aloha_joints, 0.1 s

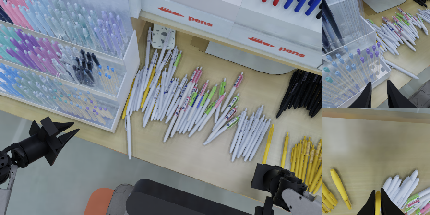R joints -8 -66 51 133 70 28 62, 324 -189 60, 25 14 -96, -9 99 12, 7. L joints -58 17 35 -139 16 20 47, 255 328 181, 71 -49 -50, -57 -82 -1, 20. Camera 154 53 1193, 22 7 -97, 32 -95 0
[-1.017, 0.304, 0.613, -2.420, 0.285, 0.344, 0.813, 0.22, -0.145, -1.159, 0.888, 2.315, 1.224, 0.484, 1.077, 0.07]

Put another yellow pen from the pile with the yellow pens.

[-1.014, 0.304, 0.618, -2.420, 0.290, 0.345, 0.815, 0.23, -0.121, -1.244, 0.882, 2.303, 1.258, 0.492, 1.001, 0.01]
